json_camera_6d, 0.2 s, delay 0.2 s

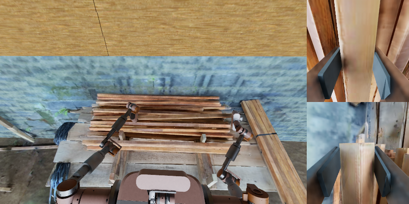R 703 120 1287, 34 -26 90, 6 97 25, 35. L -154 147 1386, 12 42 90, 3 -91 42, 33. Camera 1327, -1 -63 -77
{"right": {"position": [0.703, 0.120, 1.287], "rotation": [0.937, 0.030, -0.349, 0.062, 0.966, 0.249], "gripper": 0.035}, "left": {"position": [-0.154, 0.147, 1.386], "rotation": [-0.993, 0.021, 0.120, 0.031, -0.907, 0.420], "gripper": 0.033}}

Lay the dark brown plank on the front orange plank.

{"right": {"position": [0.702, 0.134, 1.263], "rotation": [0.947, 0.056, -0.315, 0.026, 0.969, 0.248], "gripper": 0.000}, "left": {"position": [-0.159, 0.136, 1.331], "rotation": [-0.996, -0.015, 0.083, 0.049, -0.904, 0.426], "gripper": 0.000}}
